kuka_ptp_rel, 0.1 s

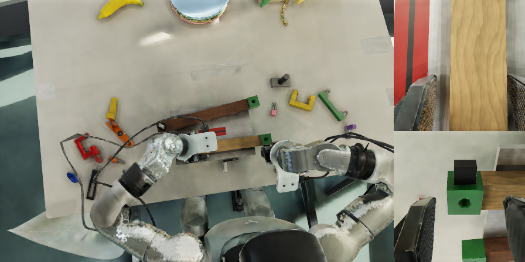R joints -95 -72 77 -35 -5 -19 80, 218 -102 134, 19 0 -98, -4 100 -1, 40. L joints -58 69 -53 -19 -41 37 -49, 244 70 82, 1 -58 -82, -100 -4 1, 42. Camera 176 101 833, 16 -2 -99, -10 -99 0

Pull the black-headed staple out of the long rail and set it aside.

R: GRIP(41.3)
L: PTP_REL {A1 -0.14, A2 0.05, A3 0.02, A4 -0.07, A5 -0.08, A6 0.18, A7 -0.11}
L: GRIP(0.0)
